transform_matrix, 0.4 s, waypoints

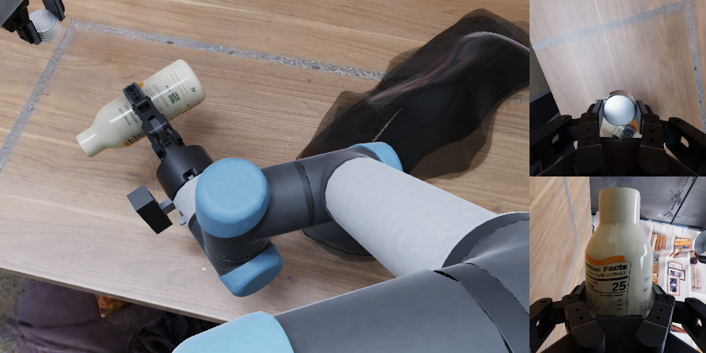R 534 267 134, 69 72 0, -11 10 99, 63. L 538 366 280, 0 1 -100, 96 -29 0, 35. Camera 111 -3 794, 47 10 -88, 22 -98 0
right matrix: -0.712 -0.106 0.694 0.534 0.687 0.096 0.720 0.267 -0.143 0.990 0.004 0.134; gripper: 0.063
left matrix: 0.295 0.956 -0.001 0.538 0.956 -0.295 0.005 0.366 0.005 -0.002 -1.000 0.280; gripper: 0.035

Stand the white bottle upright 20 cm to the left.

right matrix: -0.630 0.533 0.566 0.536 0.432 -0.365 0.825 0.331 0.646 0.763 0.000 0.127; gripper: 0.040
left matrix: 0.293 0.956 -0.001 0.538 0.956 -0.293 0.006 0.366 0.005 -0.003 -1.000 0.280; gripper: 0.015
